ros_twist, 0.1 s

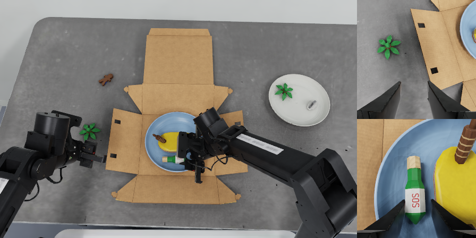R 282 -19 20, 4 54 -84, 100 -4 3, 30. L 266 235 151, 47 -13 -87, -27 -96 0, 31. Camera -1 -2 848, 45 0 -89, 0 -100 0

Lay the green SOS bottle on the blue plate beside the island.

right_twist: {linear: {x: 0.000, y: 0.000, z: 0.000}, angular: {x: 0.00, y: 0.00, z: 0.00}}
right_gripper: {position: 0.030}
left_twist: {linear: {x: 0.000, y: 0.000, z: 0.000}, angular: {x: 0.00, y: 0.00, z: 0.00}}
left_gripper: {position: 0.032}
